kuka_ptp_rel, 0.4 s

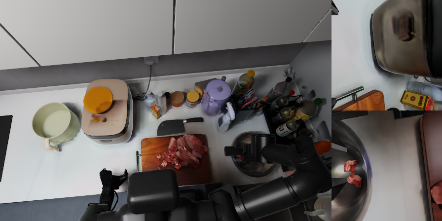R joints 25 -125 30 -124 -37 15 20, 239 -463 136, 0 0 -100, 99 -12 0, 40. L joints 58 9 3 -142 4 27 -3, 256 229 110, 81 -12 -57, -15 -99 -1, 107. Camera 65 -45 1342, 38 -3 -93, -10 -99 -1

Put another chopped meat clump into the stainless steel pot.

R: PTP_REL {A1 6.48, A2 -2.10, A3 -9.82, A4 -7.59, A5 5.67, A6 5.36, A7 -0.76}
R: GRIP(40.9)
